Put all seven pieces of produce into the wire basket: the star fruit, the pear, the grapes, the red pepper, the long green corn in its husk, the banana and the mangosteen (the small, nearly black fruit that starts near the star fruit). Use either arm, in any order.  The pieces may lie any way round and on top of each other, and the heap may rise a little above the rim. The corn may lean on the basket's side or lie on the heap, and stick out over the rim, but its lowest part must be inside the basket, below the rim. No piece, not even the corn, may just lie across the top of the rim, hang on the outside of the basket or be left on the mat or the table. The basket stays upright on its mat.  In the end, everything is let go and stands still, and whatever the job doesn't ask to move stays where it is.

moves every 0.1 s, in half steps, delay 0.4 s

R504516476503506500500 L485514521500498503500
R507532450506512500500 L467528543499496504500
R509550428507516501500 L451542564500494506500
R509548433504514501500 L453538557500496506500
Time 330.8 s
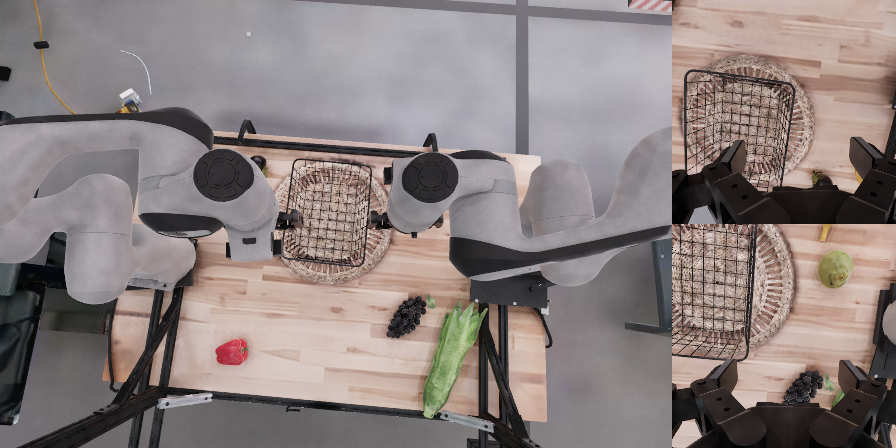C578 R533703294505600500600495501085e647614295 L464696291501600498400501493085e345614283

R511554429507516501500 L447540557501496507500
R511556429507522501500 L443540559501494507500
R510562418510526501500 L437546567501494507500
R509554433506520500500 L445538553501496504500
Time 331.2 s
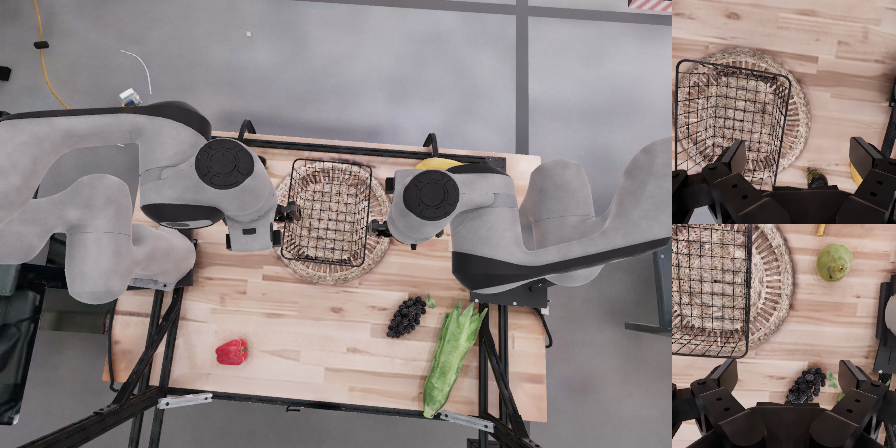C578 R534705288505600503600495497085e647614294 L462699296499600497400498491085e345614282

R509556431507522499500 L444540554500496506500
R509558428508526500500 L443540556501494507500
R512562419510530498500 L439546566501492507500
R511554432507524499500 L448538553501494507500
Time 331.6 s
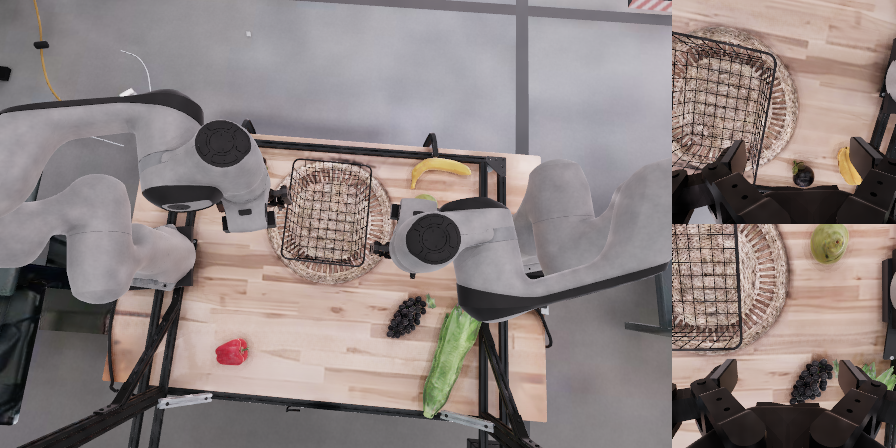C578 R535712279504600507599497488085e646613293 L456704305495600497401494486085e344614281

R512556431507524499500 L448542553501494507500
R509558428508526497500 L448546556500494508500
R509562419510530498500 L444552563500494508500
R506552431508524497500 L454546553499496507500
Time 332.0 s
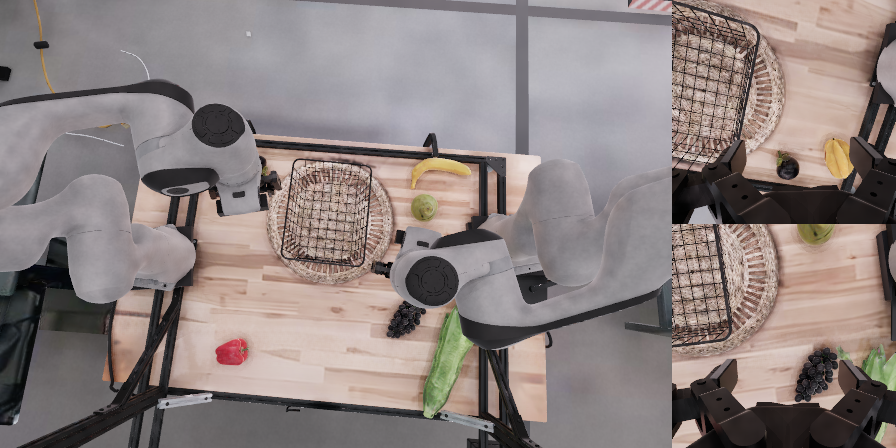C578 R536718269505599512597498477085e641612290 L449709313491600496402490482085e344615280

R506556428507526496500 L454550553500494508500
R505560426506528494500 L453554554499494510500
R505568421508530494500 L447560563499492513500
R502558438506524494500 L457552550499494510500
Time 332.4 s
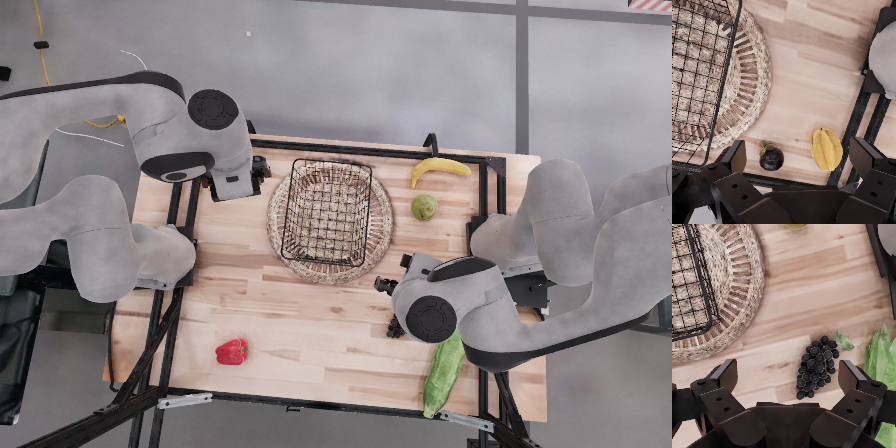C578 R538725260507598517594500466085e635610287 L442714321487599495404487477085e345614278

R501566442508522494500 L454556550499494510500
R501572448508522494500 L452560551499494510500
R502582443508524494500 L445566556497492511500
R502570452506520494500 L454556544499494510500
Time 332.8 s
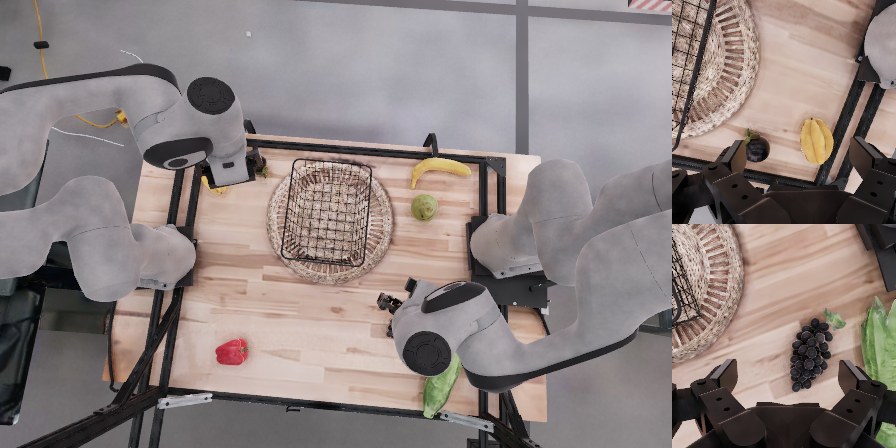C578 R540731252509598520590500456085e627608285 L436719328484599494405483473085e348613278

R502570463504518493500 L454562542499496510500
R504570476504516493500 L454568542499496510500
R504574484504516496500 L450576543497494511500
R504562487503512497500 L455566534497496509500
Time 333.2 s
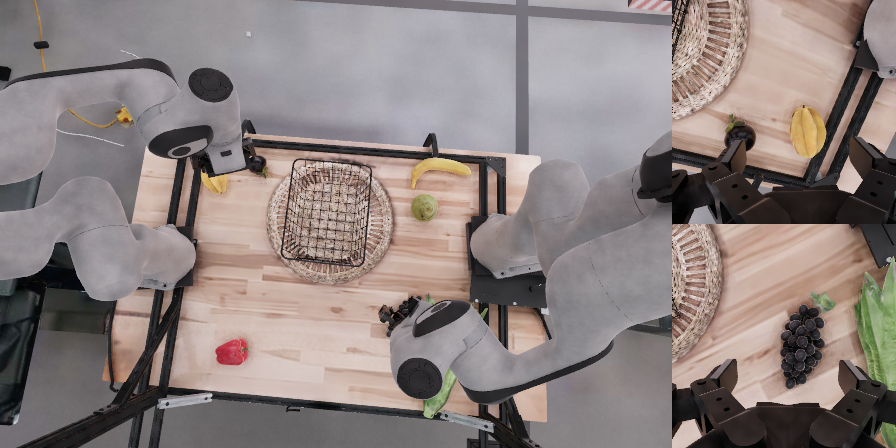C578 R542741243513596523585501447085e613608282 L429726337480598492408478468085e354610280

R503544489501510496500 L458566526497496509500
R500526489500506497500 L466562517497498509500
R494512492 L469560512499500507500
R493508493 L472556509497500506500
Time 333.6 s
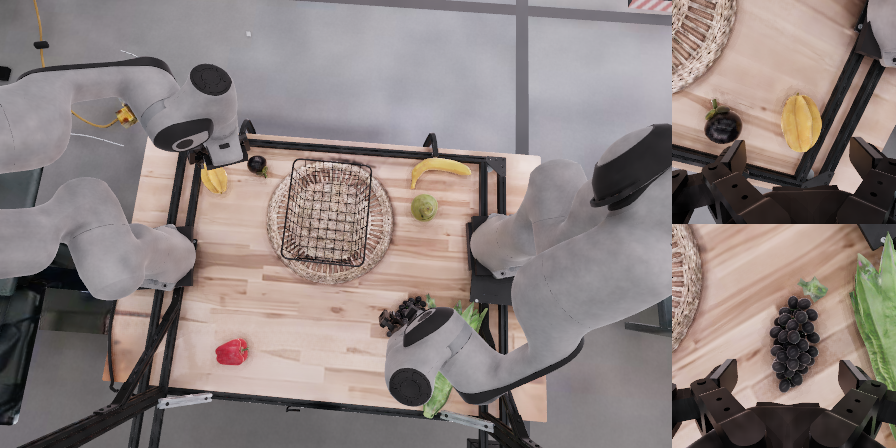C578 R543749240517595525581501441085e601609281 L423734343477597490410475464085e361608284

R496506496 L473550507
R497508497 L475542506
R497508497 L477534506500502503500
R499506499 L479530504
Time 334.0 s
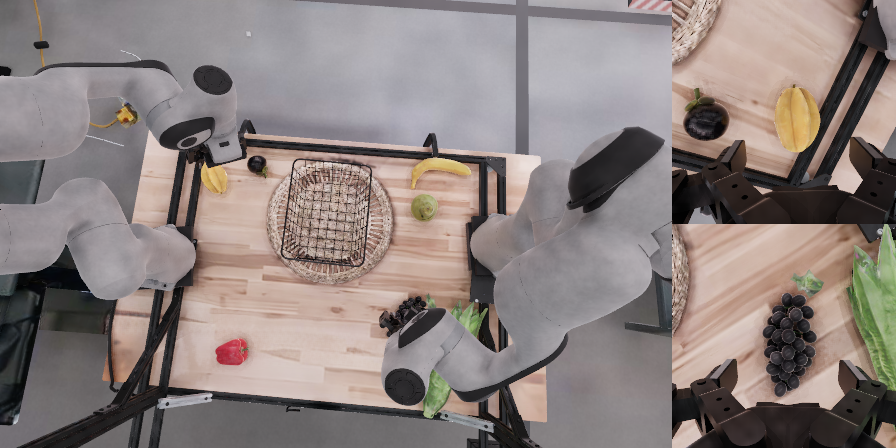C578 R544753239519595525579500439085e595610281 L419742345474596488412471462085e369606288

R499504499 L484524502
L484524499500502503500
L486524497
L484526496
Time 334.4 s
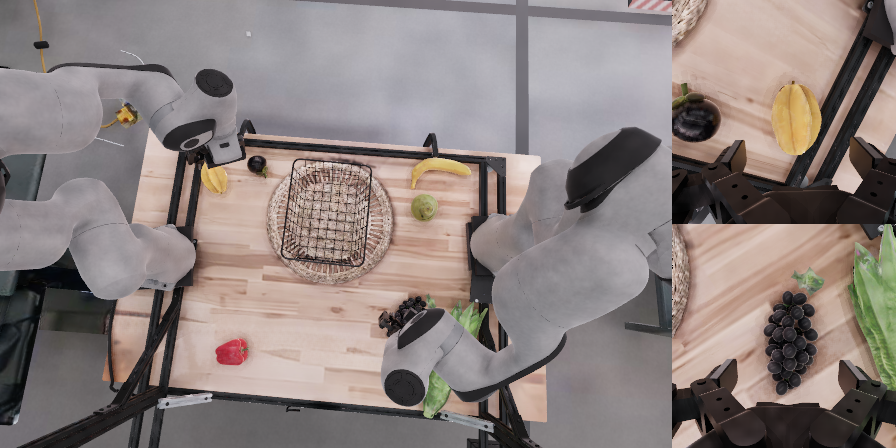C578 R544753239519595525579500439085e594610281 L417747346473595487413470461085e374606291

L486522497
L486518497
L487512499
L490510499
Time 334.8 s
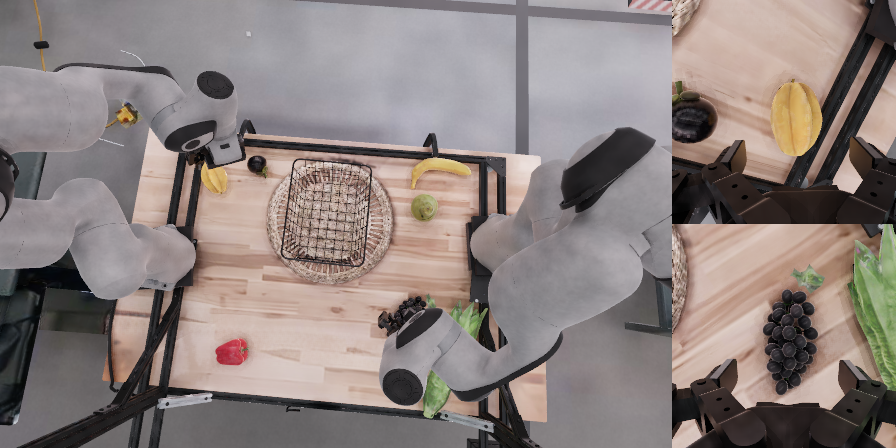C578 R543754239519595524579500438085e593610281 L416749347472595487413469461085e376606293

L490508499
L491508497
L494506497
L496504499
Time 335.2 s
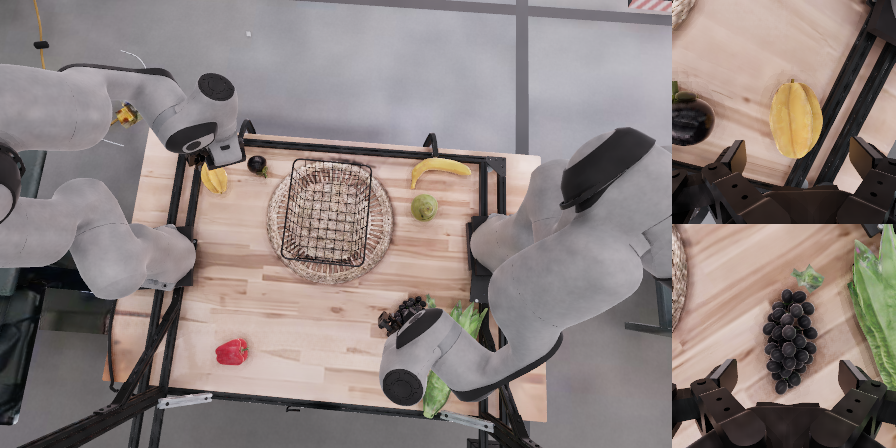C578 R543754239519595524579500438085e593610281 L416750347472595487413469461085e377606293

hold
hold
hold
hold
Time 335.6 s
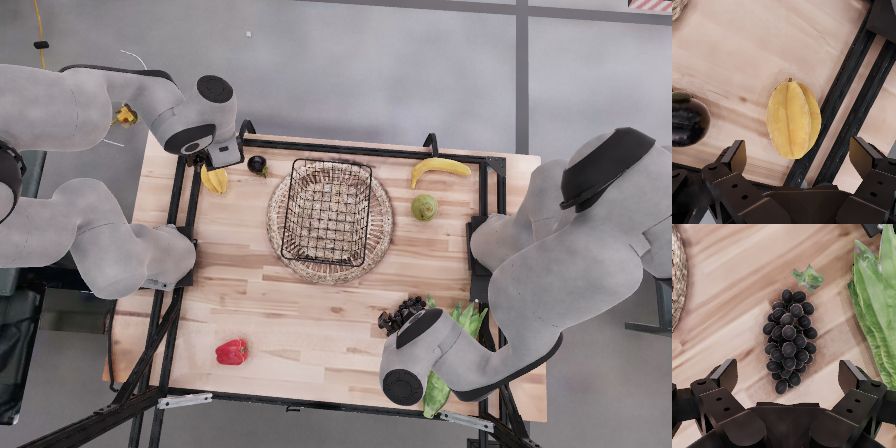C578 R543754239519595524579500438085e593610281 L414751346471595488413469462085e377606294

R507528507501502501500
R513556513501504501500
R519580515
R526600520497506497500
R530610521497506494500
R530610518497504494500
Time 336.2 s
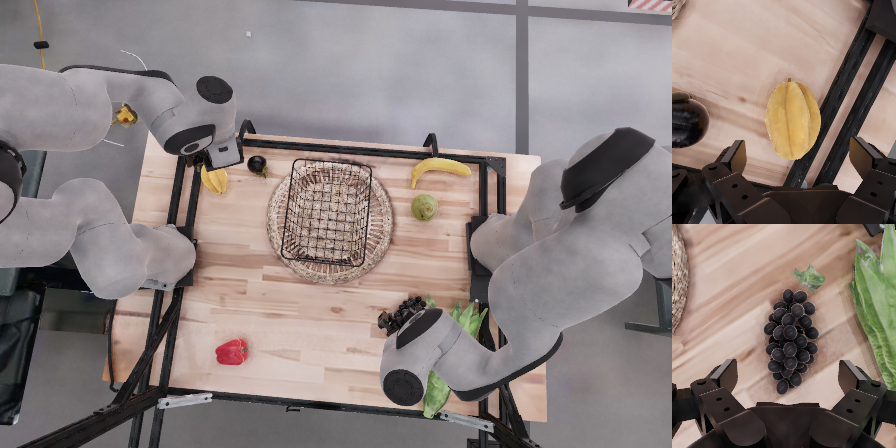C578 R543755239518595525579501438085e592610281 L414751346471595488413469462085e377606294

R527594512497504494500
R524578507
R517554503
R513538501
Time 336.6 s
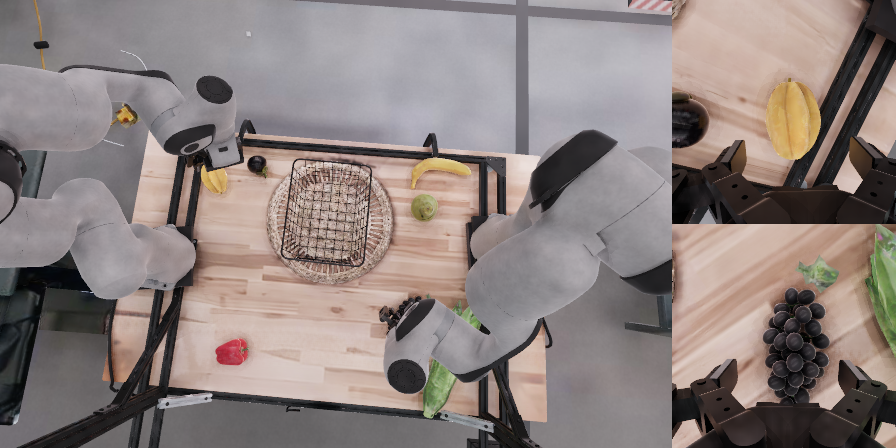C578 R545766243517595525578503437085e583613282 L414751346471595488413469462085e377606294

R507522499
R504514499
R503510497
R503510497
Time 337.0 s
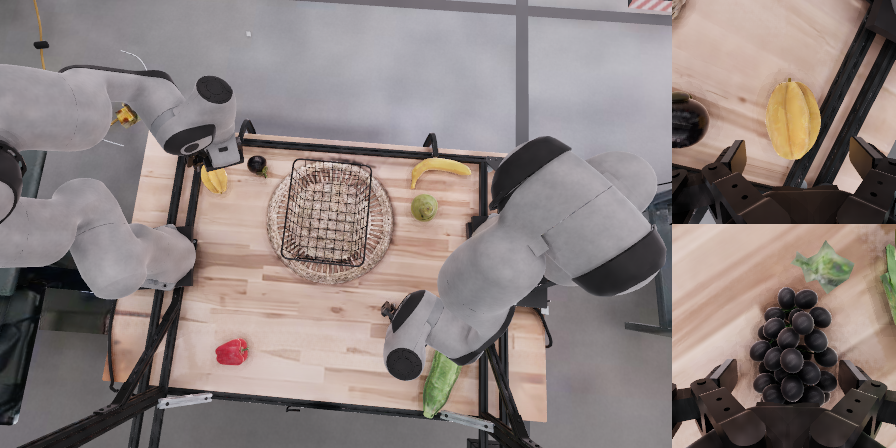C578 R548776245519595524577501436085e573618282 L414751346471595488413469462085e377606294

R501510499503500500460
R501510499501500499460
R501508499501500499460
R500506497500500500460
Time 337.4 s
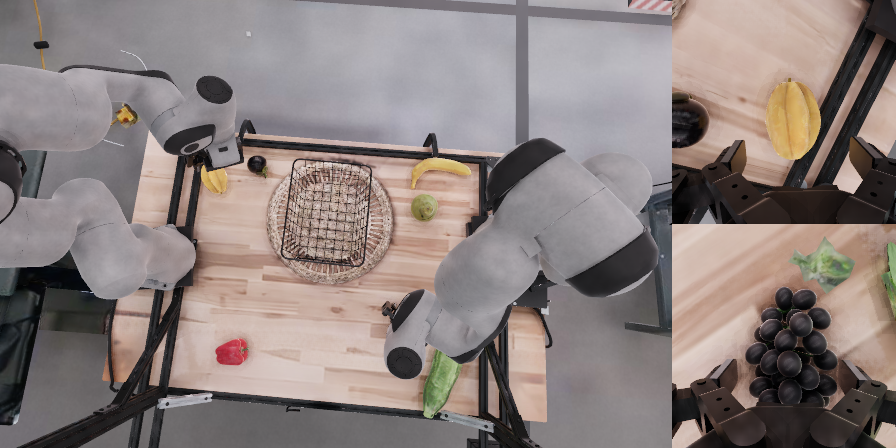C578 R548777245519595523577500436085e572619281 L414751346471595488413469462085e377606294

R501508499499500499460
R501506499499500499460
R501506499499500499460
R501506499
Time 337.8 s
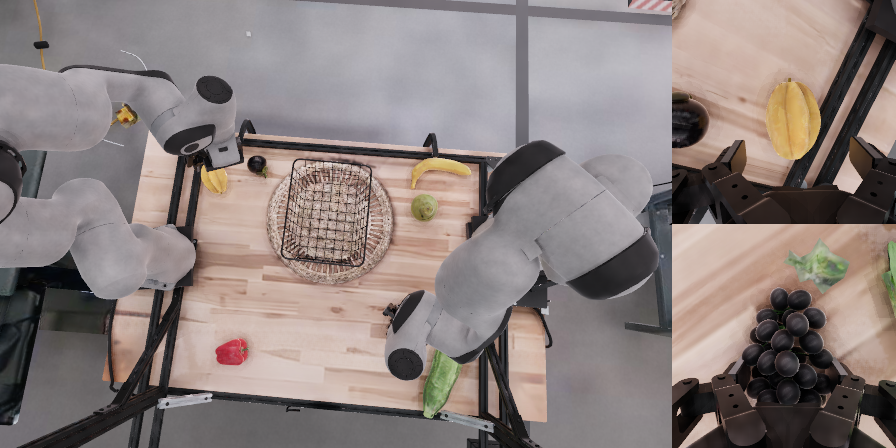C578 R548777245518595524577501436063e572619281 L414751346471595488413469462085e377606294

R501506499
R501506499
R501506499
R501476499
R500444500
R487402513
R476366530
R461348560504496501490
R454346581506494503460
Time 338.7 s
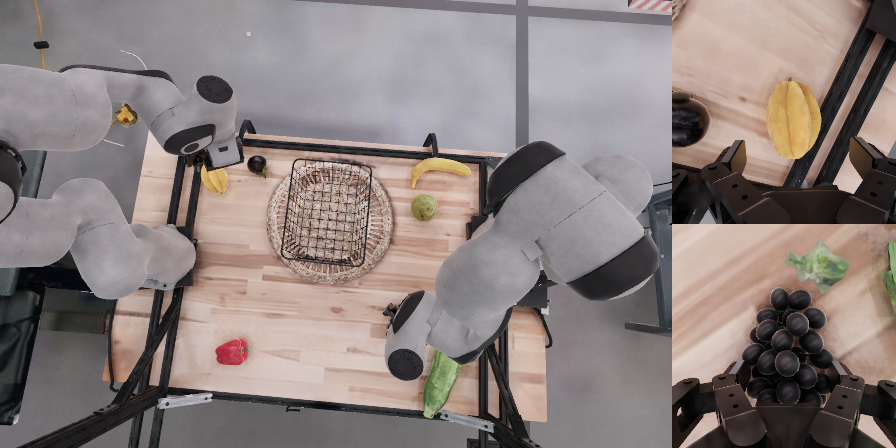C578 R548777244519595524577501436063e573618281 L414751346471595488413469462085e377606294

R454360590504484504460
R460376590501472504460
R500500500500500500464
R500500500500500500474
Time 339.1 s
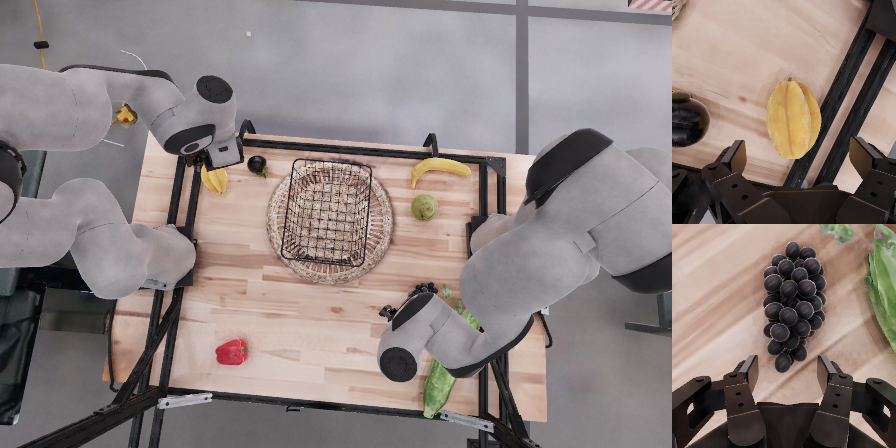C578 R543763245520596521576499435046e585613282 L414751346471595488413469462085e377606294

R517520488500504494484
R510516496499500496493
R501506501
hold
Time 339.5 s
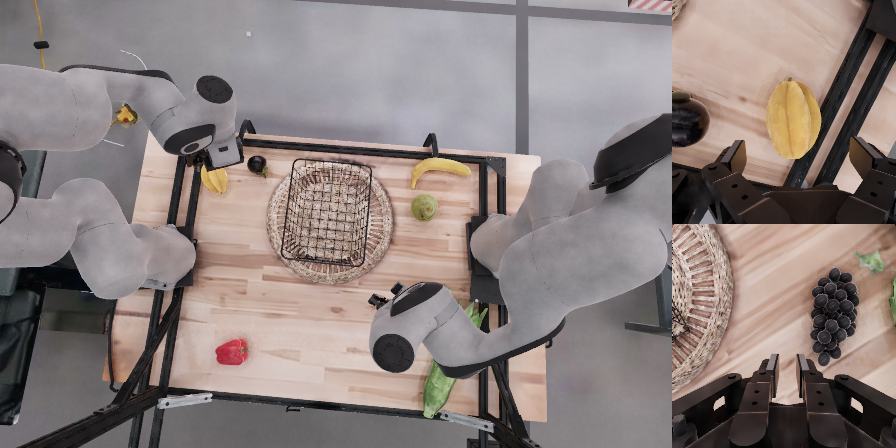C578 R535749252514596523579502439012e600608283 L414751346471595488413469462085e377606294

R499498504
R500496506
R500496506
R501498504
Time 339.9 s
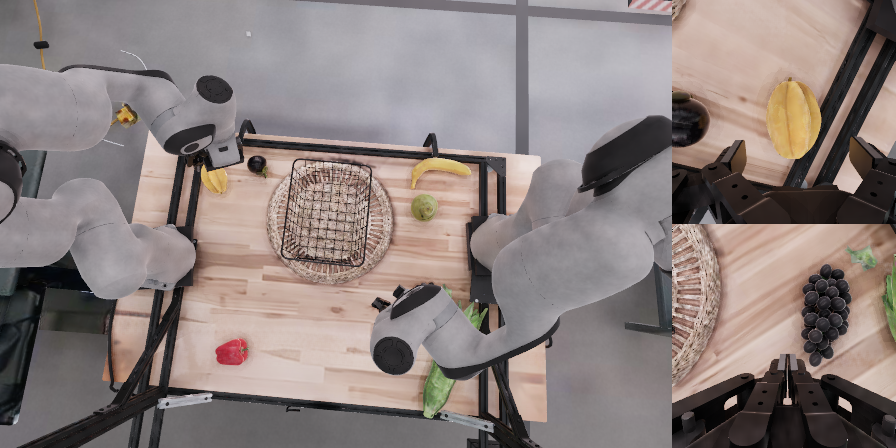C578 R537752250516596522579501439001e598609283 L414751346471595488413469462085e377606294

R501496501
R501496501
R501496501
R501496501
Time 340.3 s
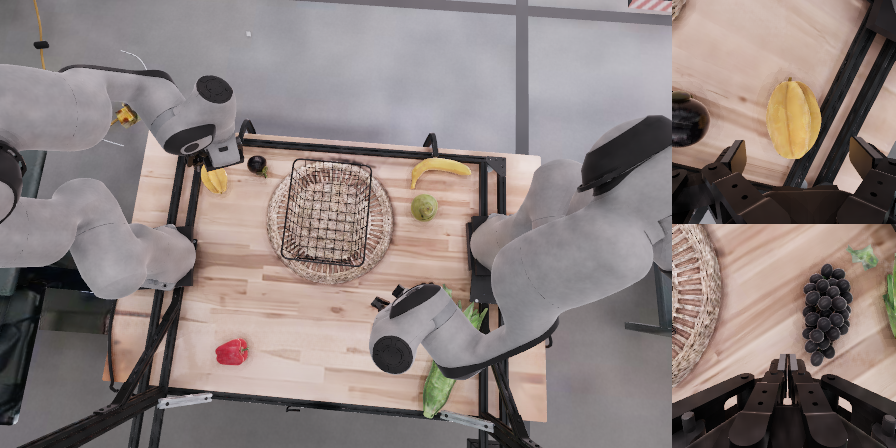C578 R537752250516596522579501438001e598609283 L414751346471595488413469462085e377606294

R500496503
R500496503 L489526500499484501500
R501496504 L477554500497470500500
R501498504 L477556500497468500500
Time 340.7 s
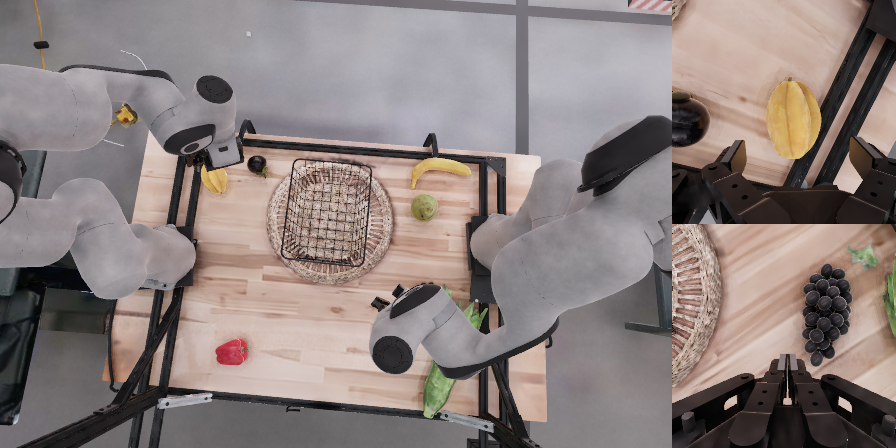C578 R537752250516596522579501439001e598609283 L414751346471595488413469462085e378606294

R503498503 L475576497499472501500
R503500503 L474586492501478501500
R503500503 L474598489501480501500
R503500503 L474594483501486501500
R503500503 L476586485500492503500
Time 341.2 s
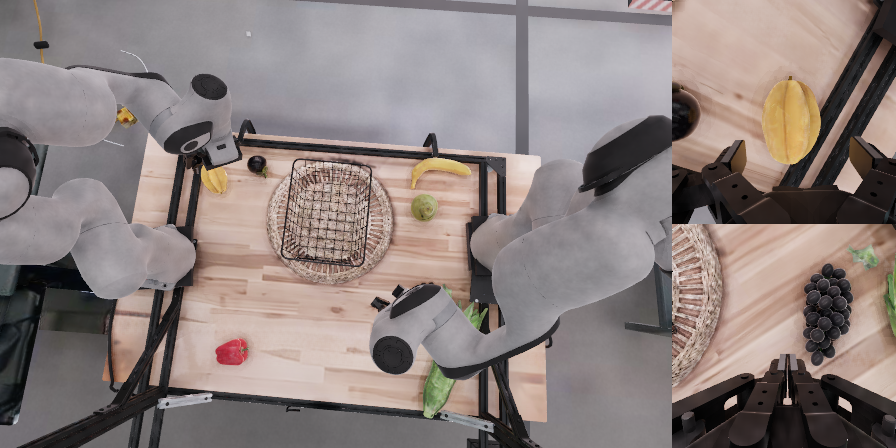C578 R536752250516596522579501439001e598609283 L411756347473595483417469454085e382606297

R503500503 L481570487
L489556489
L494536492
L500522494
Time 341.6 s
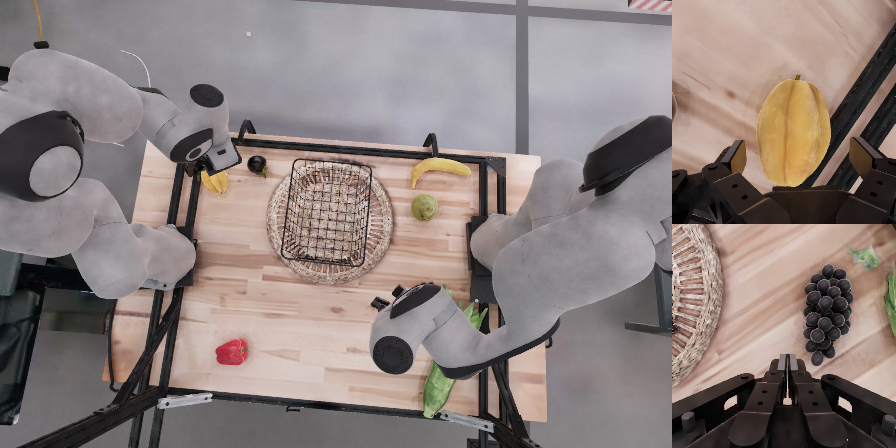C578 R536752250516596522579501439001e598609283 L408767346475595481421469447085e393608305

L503512497
L507506499
L507506499503498497460
L507506499503498497460
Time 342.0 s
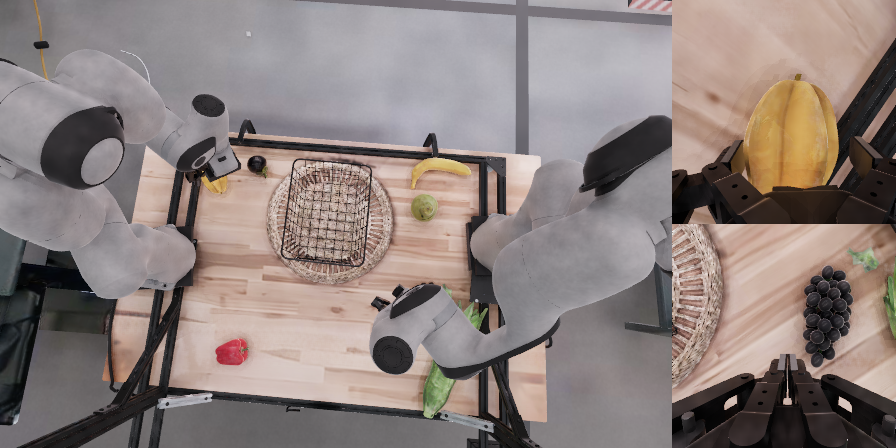C578 R537752251516596522579501439001e598609283 L405774344473594481422467447085e403612310

L506506497501498499460
L501504496500500500460
L500504494500500500460
L500504494500500500460
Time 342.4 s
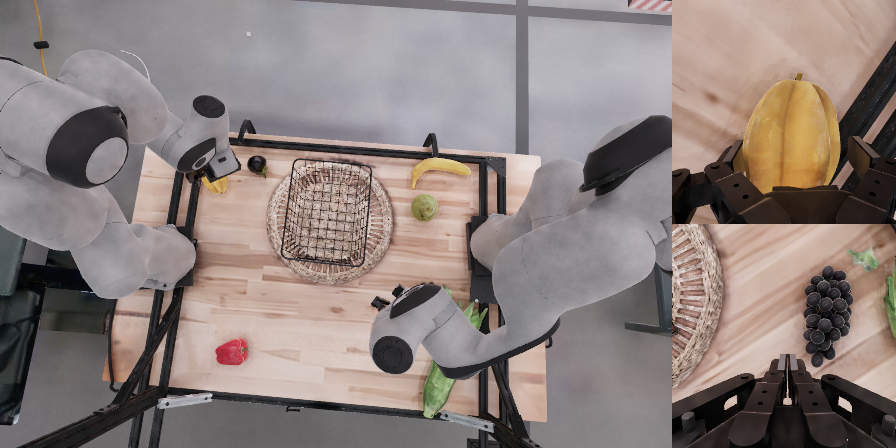C578 R537752251516596522579501439001e598609283 L406775345474595481422468447077e404612310

L500504494500500500460
L500504494
L500504494
L500504494
